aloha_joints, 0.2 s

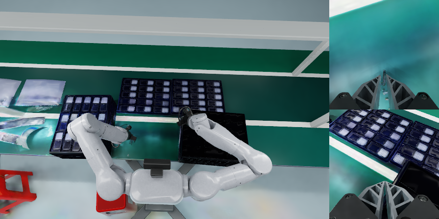R joints -2 -18 7 -129 127 48 -45, 418 -135 279, 53 29 -80, 48 -88 0, 0. L joints 154 58 -97 -113 -131 -4 13, 368 229 18, 32 -11 -94, -34 -94 0, 8. Camera -80 -26 1338, 46 1 -89, 3 -100 1
[2.682, 1.013, -1.693, -1.965, -2.278, -0.071, 0.225, 0.09, -0.039, -0.316, 0.131, -2.246, 2.222, 0.846, -0.787, 0.00]

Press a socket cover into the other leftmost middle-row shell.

[2.701, 1.016, -1.699, -1.954, -2.275, -0.080, 0.225, 0.08, -0.039, -0.316, 0.131, -2.246, 2.222, 0.846, -0.787, 0.00]
